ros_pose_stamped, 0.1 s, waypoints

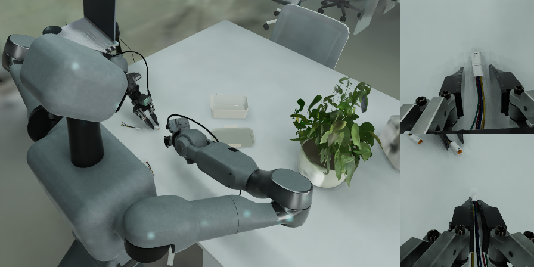R 382 198 61, 28 68 -67, 92 -38 -1, 8. L 407 345 11, 11 -56 -82, -98 -18 -1, 25. Camera -144 -518 999, 48 50 -72, 72 -69 0
right_pose: {position: {x: 0.3822, y: 0.1978, z: 0.0605}, orientation: {x: -0.761, y: -0.508, z: -0.333, w: 0.227}}
right_gripper: {position: 0.0083}
left_pose: {position: {x: 0.4071, y: 0.3453, z: 0.0114}, orientation: {x: 0.730, y: -0.614, z: 0.234, w: 0.188}}
left_gripper: {position: 0.0247}

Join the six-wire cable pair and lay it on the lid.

right_pose: {position: {x: 0.3813, y: 0.1976, z: 0.0612}, orientation: {x: -0.764, y: -0.506, z: -0.328, w: 0.230}}
right_gripper: {position: 0.0000}
left_pose: {position: {x: 0.4057, y: 0.3439, z: 0.0094}, orientation: {x: 0.731, y: -0.614, z: 0.232, w: 0.188}}
left_gripper: {position: 0.0000}
